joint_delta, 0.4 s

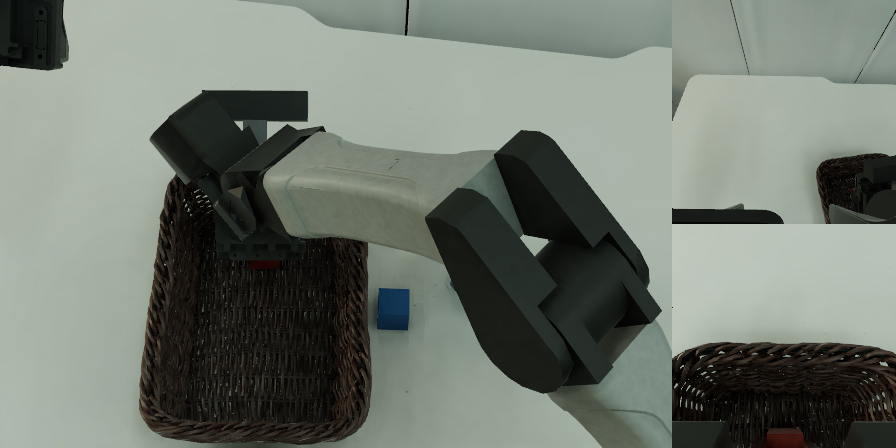R joints 55 144 112 -28 28 40, 368 124 38, 64 9 -77, 13 -99 -1, 25. L joints 0 71 72 -41 1 0, 337 298 307, 76 -2 -64, -2 -100 1, 74. Camera -220 -23 860, 60 8 -79, 13 -99 0

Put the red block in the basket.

R500500500500502501535
